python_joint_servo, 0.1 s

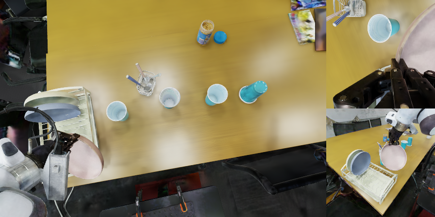R joints -9 -10 37 -131 -32 135 -13, 523 193 310, 43 -30 -85, -74 43 -52, 6. Camera 433 -97 864, 22 -3 -98, -22 -98 -2
arm.servo_j([-0.165, -0.181, 0.654, -2.286, -0.551, 2.348, -0.218])
arm.gripper.move(0.006)

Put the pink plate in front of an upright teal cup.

arm.servo_j([-0.173, -0.119, 0.597, -2.232, -0.386, 2.211, -0.276])
arm.gripper.move(0.000)
